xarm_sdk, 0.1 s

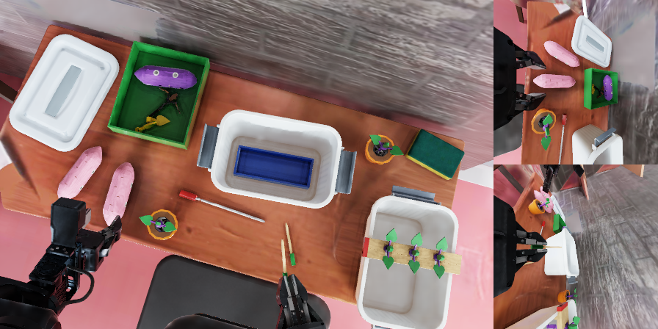R 163 -64 130, 87 47 -14, 43 -87 -25, 9. L 179 318 86, 59 3 -81, 4 -100 0, 53. Camera 203 27 1049, 17 5 -99, 27 -96 0
right.set_servo_cartesian([163.3, -63.6, 130.0, -119.4, -73.4, -33.1])
right.set_gripper_position(72)
left.set_servo_cartesian([178.8, 317.6, 85.9, 179.9, -36.3, 2.6])
left.set_gripper_position(423)

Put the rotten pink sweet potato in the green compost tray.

right.set_servo_cartesian([163.4, -63.5, 130.3, -119.2, -73.5, -33.2])
right.set_gripper_position(0)
left.set_servo_cartesian([176.0, 318.9, 85.1, 180.3, -35.9, 1.9])
left.set_gripper_position(432)
